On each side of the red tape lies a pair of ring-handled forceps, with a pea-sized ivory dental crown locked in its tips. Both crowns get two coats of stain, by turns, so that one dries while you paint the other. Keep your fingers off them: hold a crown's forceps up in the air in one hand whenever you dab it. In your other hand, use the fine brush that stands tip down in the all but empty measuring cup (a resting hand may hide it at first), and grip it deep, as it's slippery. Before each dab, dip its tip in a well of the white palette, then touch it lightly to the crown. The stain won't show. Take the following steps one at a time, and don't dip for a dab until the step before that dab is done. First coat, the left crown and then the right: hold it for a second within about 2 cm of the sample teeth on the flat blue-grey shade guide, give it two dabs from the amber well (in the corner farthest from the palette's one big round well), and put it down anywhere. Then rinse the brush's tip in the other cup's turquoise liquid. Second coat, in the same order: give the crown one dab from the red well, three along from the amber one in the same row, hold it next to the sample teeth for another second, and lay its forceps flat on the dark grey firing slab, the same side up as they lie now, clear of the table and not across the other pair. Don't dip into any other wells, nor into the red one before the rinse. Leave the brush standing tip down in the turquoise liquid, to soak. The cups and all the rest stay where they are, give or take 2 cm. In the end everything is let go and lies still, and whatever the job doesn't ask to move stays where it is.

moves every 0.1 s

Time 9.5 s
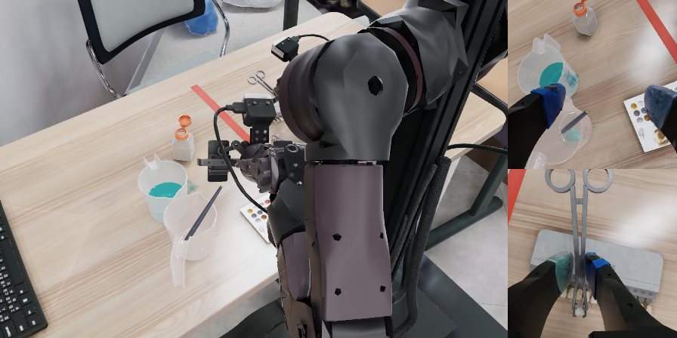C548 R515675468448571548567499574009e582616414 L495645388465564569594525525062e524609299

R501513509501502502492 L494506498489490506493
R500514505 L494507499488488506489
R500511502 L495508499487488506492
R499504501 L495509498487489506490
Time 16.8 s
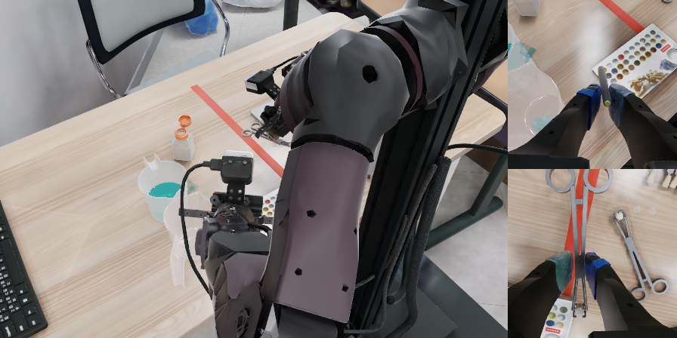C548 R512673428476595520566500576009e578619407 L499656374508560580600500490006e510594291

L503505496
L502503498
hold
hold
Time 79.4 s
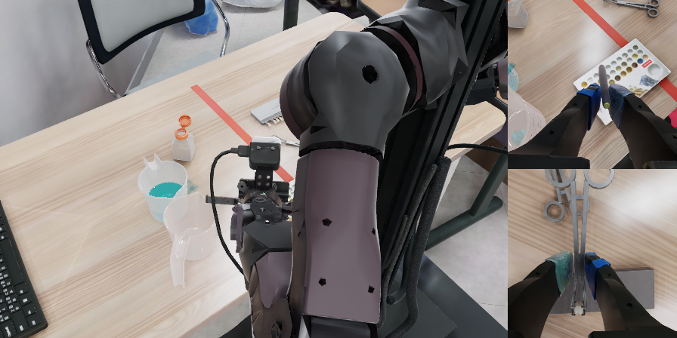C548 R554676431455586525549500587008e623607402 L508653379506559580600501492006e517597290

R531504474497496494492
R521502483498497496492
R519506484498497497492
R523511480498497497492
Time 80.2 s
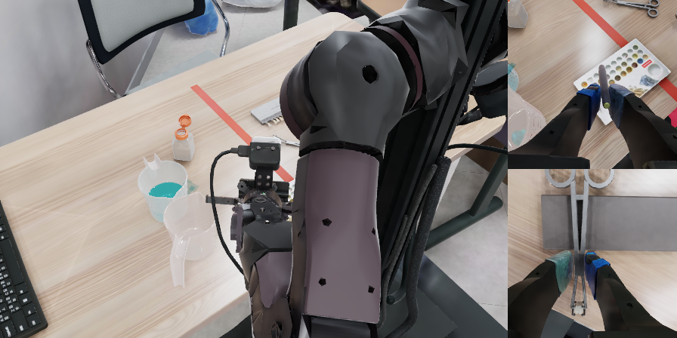C548 R566683420461590519544500590008e628602399 L508653379506559580600501492006e517597290

R500503501501500501519
R500502500500500500519
R501502499499500500514
hold
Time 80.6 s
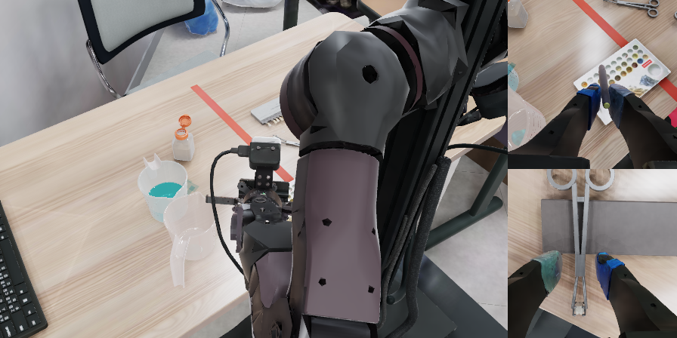C548 R566683420460590519543500590026e628602399 L508653379506559580600501492006e517597290

R502502499
hold
hold
R501495500
R501489500
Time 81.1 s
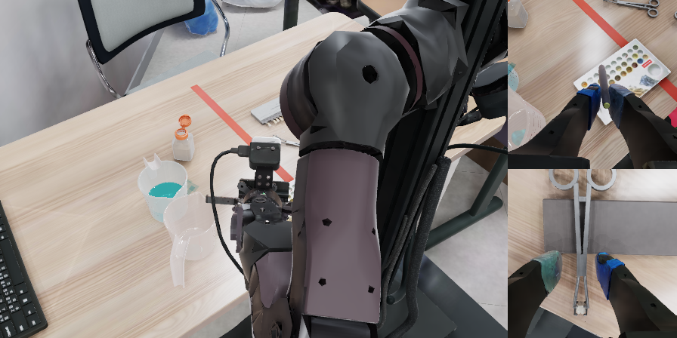C548 R565682420459589519543501590026e628602399 L508653379506559580600501492006e517597290

R495482502
R491478505501499500500
R478482511501497501500
R469489516502495502500
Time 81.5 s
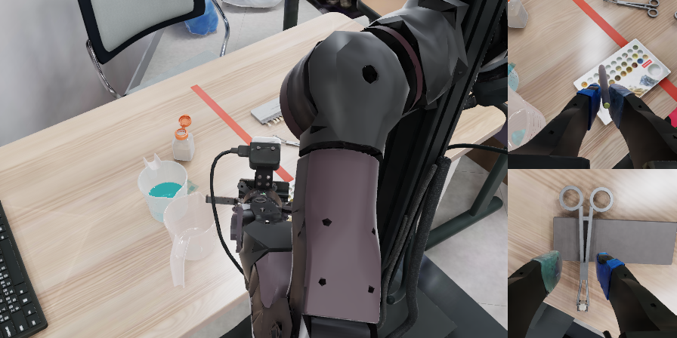C548 R560675422459590518541500591026e627601402 L508653379506559580600501492006e517597290

R467493516502496503500
R470498513501496501500
R468499515501495501500
R464499517501495502500
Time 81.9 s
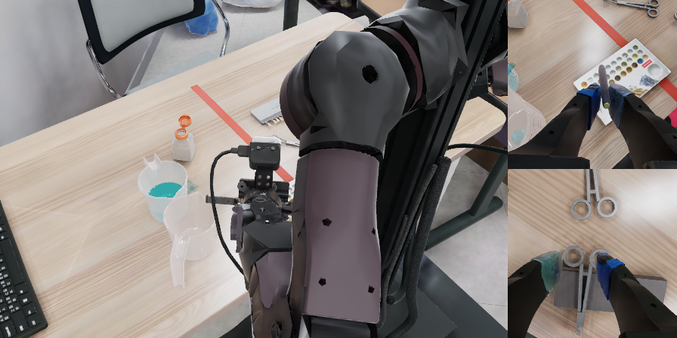C548 R547674428456588516535500594026e619608405 L508653379506559580600501492006e517597290

R476499513501497502500
R477499511501497501500
R473501512501496500500
R468499514501496502500
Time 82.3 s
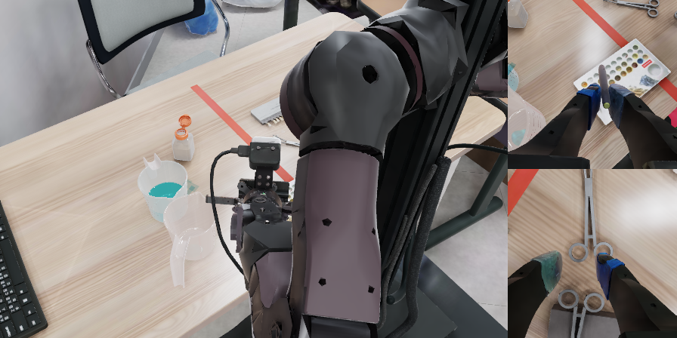C548 R536674432453587514530500595026e611613408 L508653379506559580600501492006e517597290

R476499512501497501500
R483502510501498500500
R486503507500498500500
R488504506500498500500
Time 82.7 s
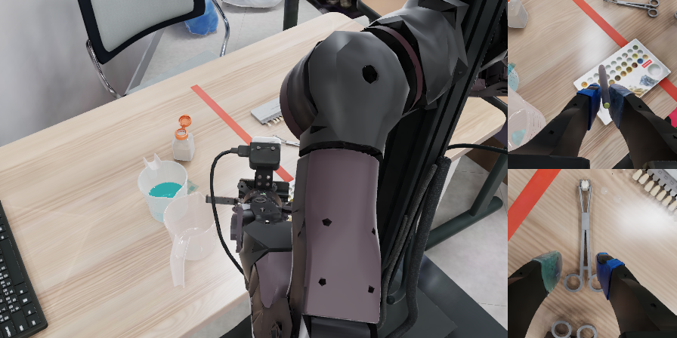C548 R529675436452587513527500596026e603615410 L508653379506559580600501492006e517597290

R490503505e489505499
R492502504500499500500
R492501504500499501500
R495501506
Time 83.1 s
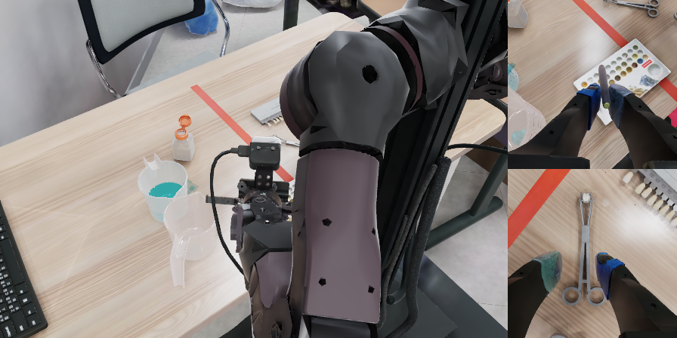C548 R527676437452587512525500597026e600616410 L508653379506559580600501492006e517597290

R496503504
R496505503
R498505502
R499502501
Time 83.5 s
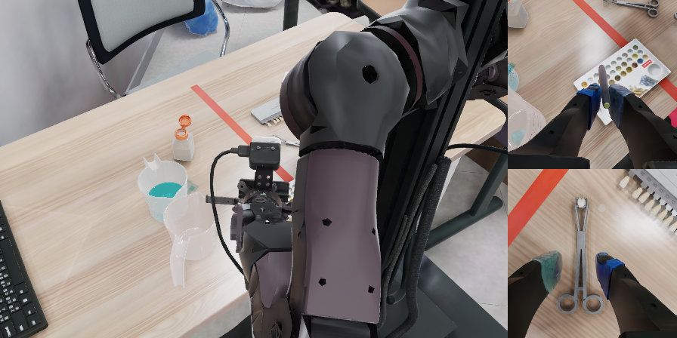C548 R525678438452587512525500597026e598617410 L508653379506559580600501492006e517597290

hold
hold
hold
R499506500
R499513499
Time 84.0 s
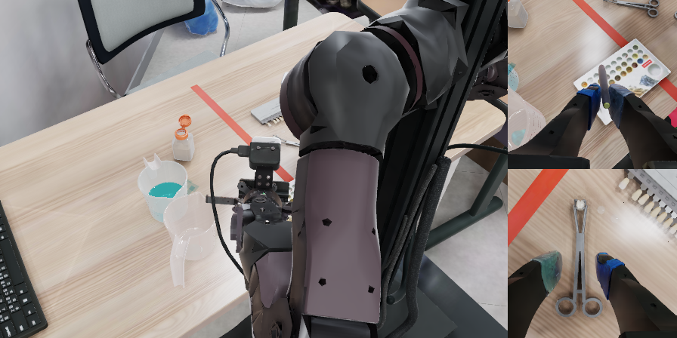C548 R525679438451586513525500597026e597617410 L508653379506559580600501492006e517597290

R500519498
R500522499500501500500
R500516500
R502510499
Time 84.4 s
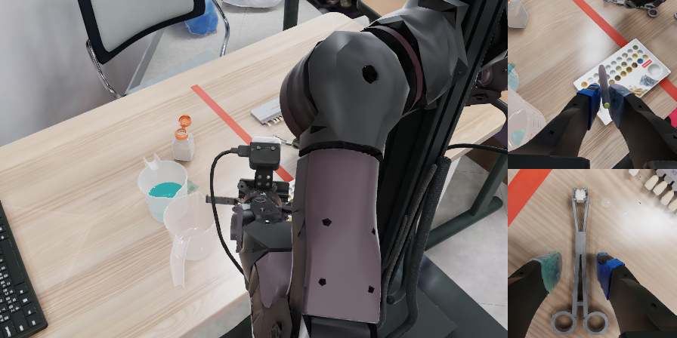C548 R525686438451586513526500597026e595618409 L508653379506559580600501492006e517597290

R500503501500500500481
R500501500500500500481
R500500501500500500491
hold
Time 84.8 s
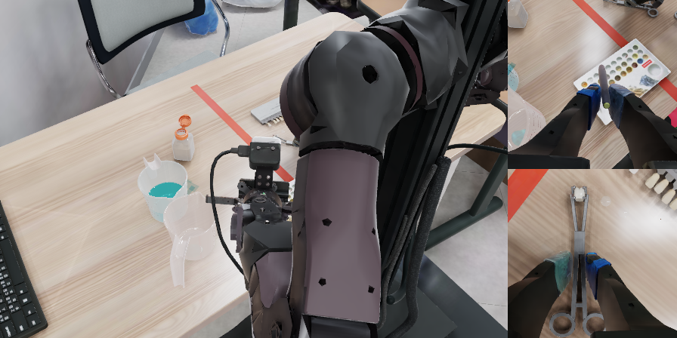C548 R525687438451586513526500597010e594618409 L508653379506559580600501492006e517597290

hold
hold
R500495500500500500491
R500491500500500500491
R499483498500500500491
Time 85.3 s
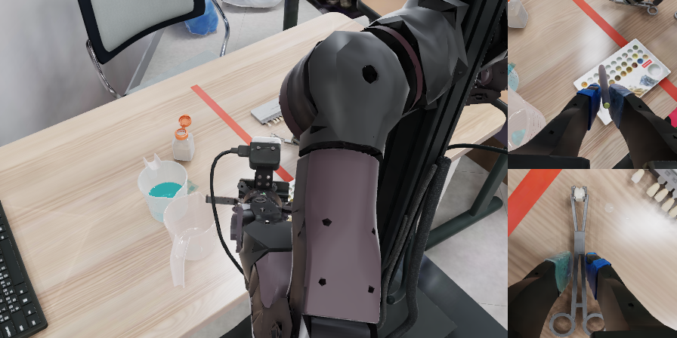C548 R524684437451586513524500597009e595618409 L508653379506559580600501492006e517597290

R501479496
R498481484500499501491
R497486473500497501491
R497492464499496501491
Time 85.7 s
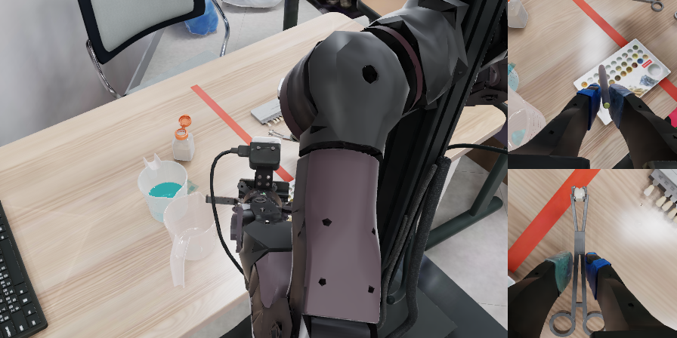C548 R522677431450586512523500597009e598618408 L508653379506559580600501492006e517597290

R497496462500496501491
R498499467500497500491
R497499466499497500491 L500504499
R495498465499496501491 L500508499
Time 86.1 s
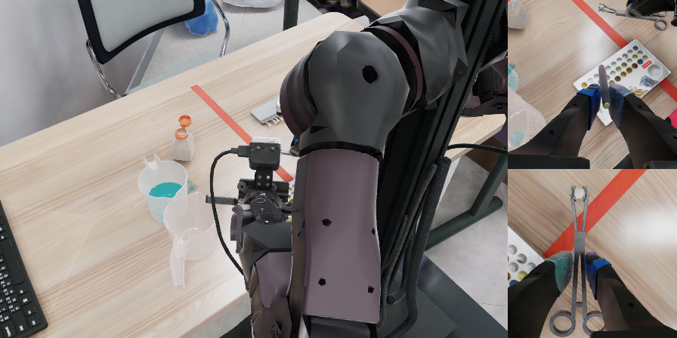C548 R521676418449585511519499598009e600619404 L508654379506559581600501492006e517597291

R496499466499496501491 L500509498
R498499472 L500509499
R498499476499498500491 L500509499
R498499479 L501509499
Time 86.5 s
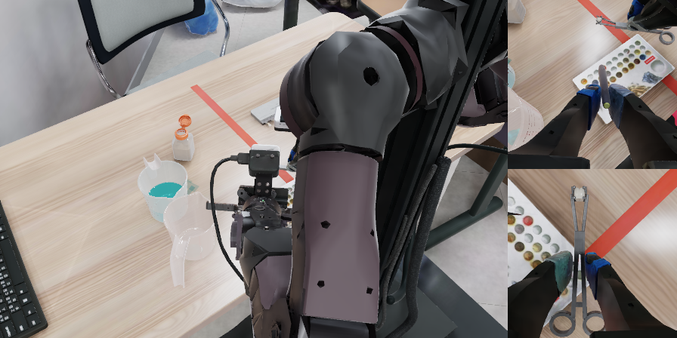C548 R519675408448585509515499599009e600621400 L508657379506559581600501492006e517599291

R499499483499498500491 L501507499
R500499485 L500506500
R500500489e500502491 L500504500
R500500490 L500504499
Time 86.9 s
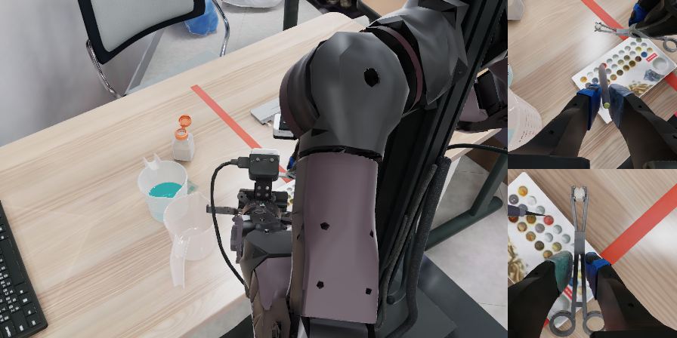C548 R519675404447585508513499599009e600621398 L508659379506559581600501492006e517600292

R500500491 L501503499
R500499492500499500491 L500504500
R500499491 L501504500
R500500492 L500503500
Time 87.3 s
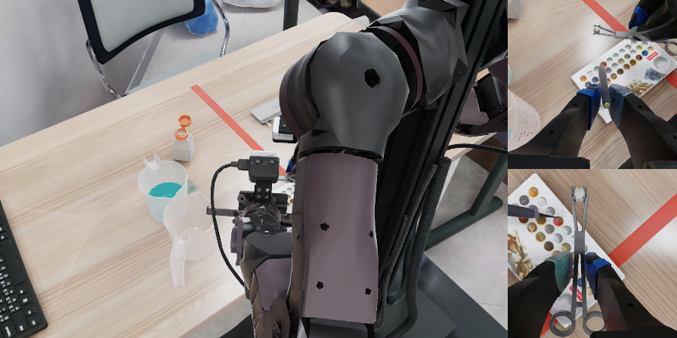C548 R518674401447584507512499599009e600622397 L508660379506559581600501492006e517600292

R501501495 L501502499
R501501497
R502501498
R502501498
R502501498
R502501498
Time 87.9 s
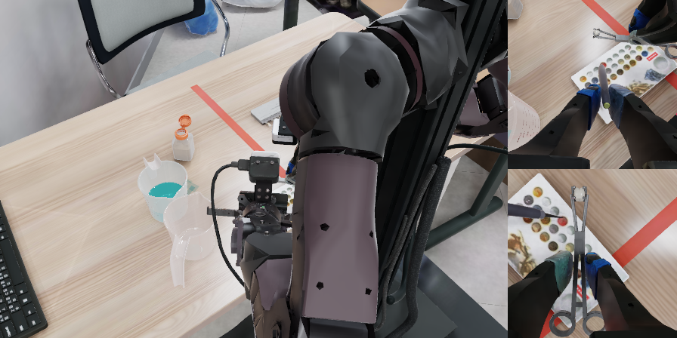C548 R518674400447585507512499599009e600622396 L508660379506559581600501492006e517600292

hold
hold
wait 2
L500493500
L500485500
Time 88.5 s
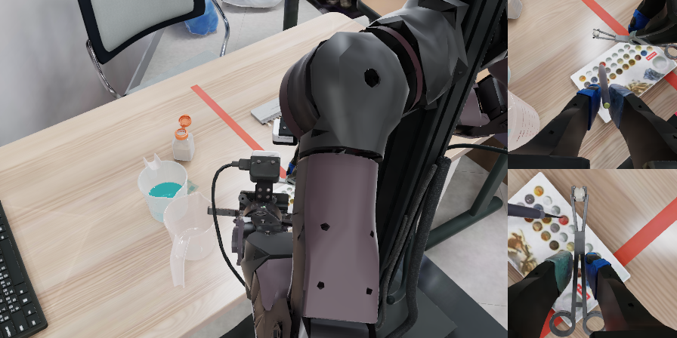C548 R518674400447585507512499599009e600622396 L508659378506559580600501492006e517599292

L499472502
L498464503
L496464508
L495467513
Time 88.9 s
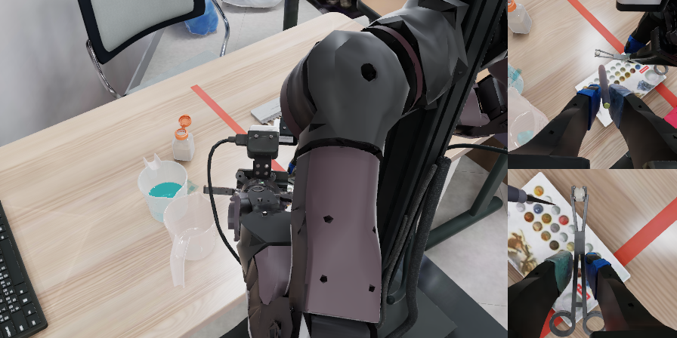C548 R518674400447585507512499599009e600622396 L507647380506560580600500493006e516595290

L497480513
L499492510
L499498508
L499498506
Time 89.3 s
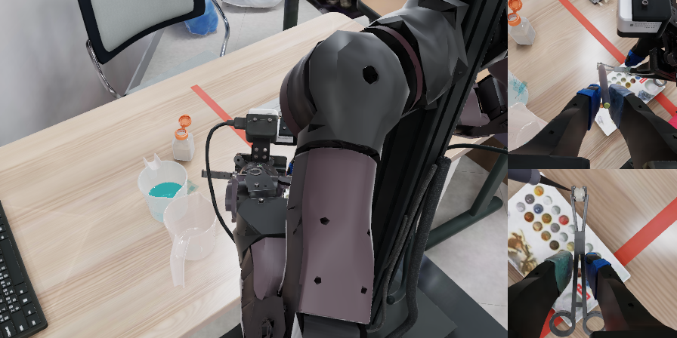C548 R518674400447585507512499599009e600622396 L507644383506559580600501492006e514596291

L499501504
L500503502
L499502501
hold
